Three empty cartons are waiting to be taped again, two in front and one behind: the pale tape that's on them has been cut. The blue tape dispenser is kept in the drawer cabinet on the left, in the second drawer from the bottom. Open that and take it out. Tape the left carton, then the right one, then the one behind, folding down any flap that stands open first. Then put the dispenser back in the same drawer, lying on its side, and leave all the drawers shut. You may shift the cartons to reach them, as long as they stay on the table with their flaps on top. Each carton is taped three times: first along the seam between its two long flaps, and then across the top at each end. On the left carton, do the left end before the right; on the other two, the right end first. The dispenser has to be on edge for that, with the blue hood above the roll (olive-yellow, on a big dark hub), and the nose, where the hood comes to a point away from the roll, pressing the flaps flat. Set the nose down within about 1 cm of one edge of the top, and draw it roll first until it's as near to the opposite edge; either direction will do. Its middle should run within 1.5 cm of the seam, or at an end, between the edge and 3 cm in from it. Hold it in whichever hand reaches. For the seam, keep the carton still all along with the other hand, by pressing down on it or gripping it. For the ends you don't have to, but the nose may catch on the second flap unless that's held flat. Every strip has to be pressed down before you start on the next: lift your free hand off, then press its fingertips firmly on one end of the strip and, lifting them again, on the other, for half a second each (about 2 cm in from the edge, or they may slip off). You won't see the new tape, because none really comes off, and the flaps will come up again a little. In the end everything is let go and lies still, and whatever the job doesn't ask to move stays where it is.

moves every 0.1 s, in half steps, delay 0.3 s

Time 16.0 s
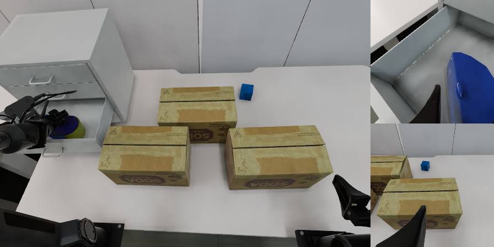C558 R580602280497549587600504501100 L376638342451566556575500566066

L494490502
L494490502
L494492502
L494494502
L494494502
L496496502
L496498500
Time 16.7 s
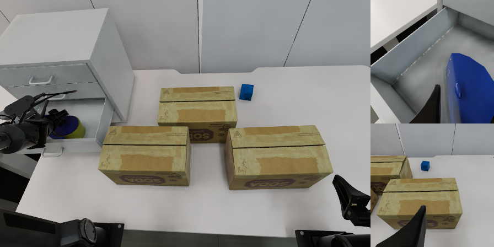C558 R580602280497549587600504501100 L376638342451566557576500566066

hold
hold
hold
hold
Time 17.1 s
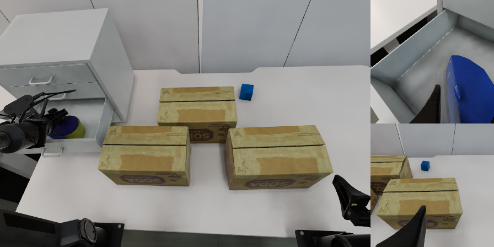C558 R580602280497549587600504501100 L375637342450566557575500566066

hold
L500494506498506506530
L501490512497514510530
L507478528489534521517
L514470539483552529500
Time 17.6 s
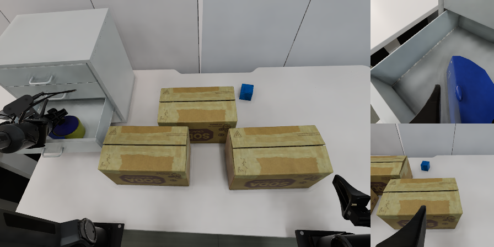C558 R580602280497549587600504501100 L375637342450565557575500566072

L538476544477568525500
L558484541473576517500
L588494528470580502500
L607502513467580488500
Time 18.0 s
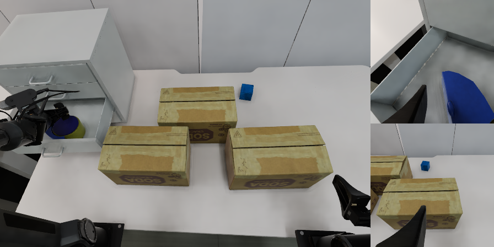C558 R580602280497549587600504501100 L376632348455562564587514547096

L620504494465578478500
L625504478465578474500
L610502464459576480500
L594500457457576486500
